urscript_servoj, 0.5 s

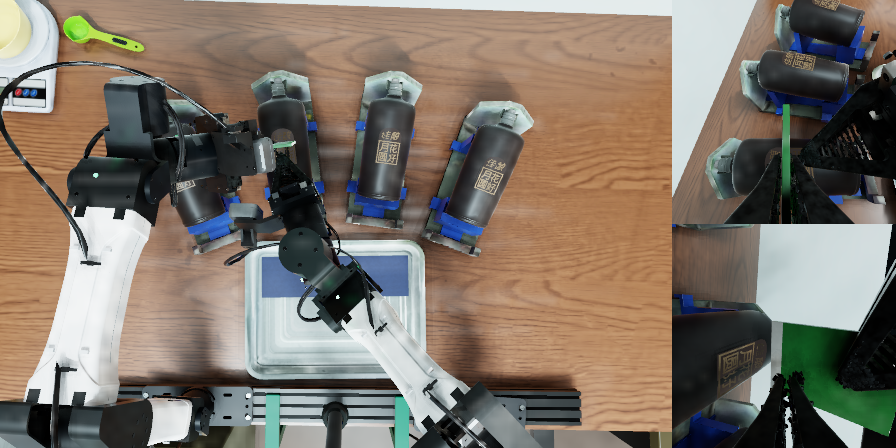R joints 47 111 60 35 23 -87, 424 89 180, 90 36 -24, 21 13 97, 0. L joints -3 108 93 -47 48 75, 437 106 220, 28 -76 -59, -95 -14 -27, 4. Camera 301 6 851, 4 0 -100, 3 -100 0
servoj([0.8241, 1.9303, 1.0542, 0.6120, 0.3946, -1.5101]) # right
rq_move(255) # right
servoj([-0.0571, 1.8923, 1.6269, -0.8216, 0.8457, 1.3032]) # left
rq_move(245) # left

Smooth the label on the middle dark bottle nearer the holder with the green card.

servoj([0.8246, 1.9441, 1.0495, 0.6013, 0.3883, -1.5122]) # right
servoj([-0.0622, 1.9004, 1.6334, -0.8263, 0.8462, 1.3018]) # left
rq_move(255) # left
